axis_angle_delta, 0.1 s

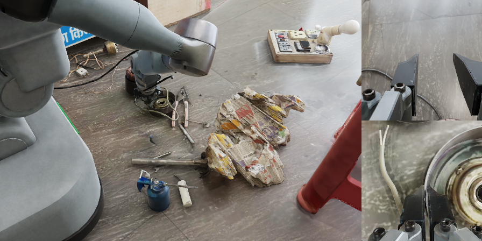R 354 74 35, 15 35 -93, 94 -33 3, 3. L 479 216 212, 77 -4 -64, -5 -100 0, 31. Camera -138 -844 1008, 40 57 -72, 81 -58 -1

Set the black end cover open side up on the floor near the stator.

right position: 0.7 -0.4 2.0; rotation: 0.31 0.95 -0.08 8.0; gripper: 0.0
left rotation: 0.83 -0.44 0.35 0.1; gripper: 3.0
